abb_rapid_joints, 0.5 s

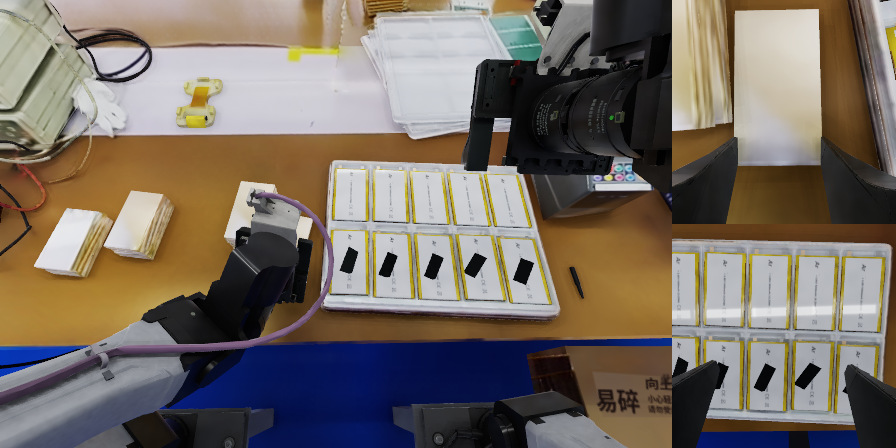R joints 7 70 75 -53 7 8, 304 -206 245, 68 -4 -73, -6 -100 0, 87. L joints -42 73 19 12 -24 -17, 254 83 29, 78 -15 -61, -22 -97 -4, 56. Camera 54 -1 551, 46 -1 -89, -2 -100 0
T_ROB_R: MoveAbsJ [7.5,69.6,75.0,-53.1,7.3,8.1], vmax, fine, tool0;
T_ROB_R: g_MoveTo 86.6;
T_ROB_L: MoveAbsJ [-41.6,73.2,19.4,11.8,-23.8,-16.9], vmax, fine, tool0;
T_ROB_L: g_MoveTo 56.2;

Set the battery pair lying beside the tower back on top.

T_ROB_R: g_MoveTo 87.0;
T_ROB_L: MoveAbsJ [-42.4,70.7,21.9,11.2,-24.8,-16.8], vmax, fine, tool0;
T_ROB_L: g_MoveTo 44.9;
